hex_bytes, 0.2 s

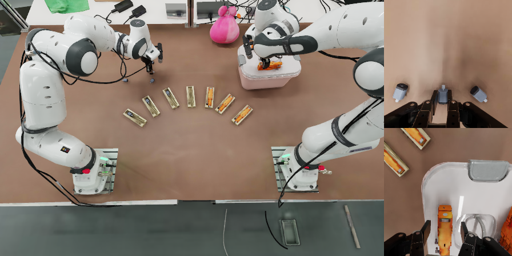R 383 851 720, 29 96 3, -9 0 100, 53. L -256 1034 806, 0 100 -1, 11 -1 -99, 17. Camera 1052, 0 93 38, 100 0 0

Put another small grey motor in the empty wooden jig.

7A98006DB8038067FC60E82881669C80580384EFFF
